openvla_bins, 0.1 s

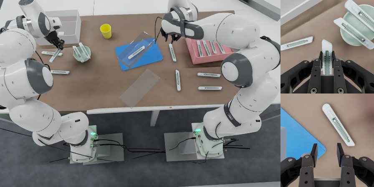R 191 -346 1104, 3 37 93, 89 41 -19, 37. L -520 -298 1091, 1 37 93, 92 37 -16, 23. Camera 1026, -2 -37 -93

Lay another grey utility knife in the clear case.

137 128 127 128 127 124 108 139 126 129 128 129 130 1
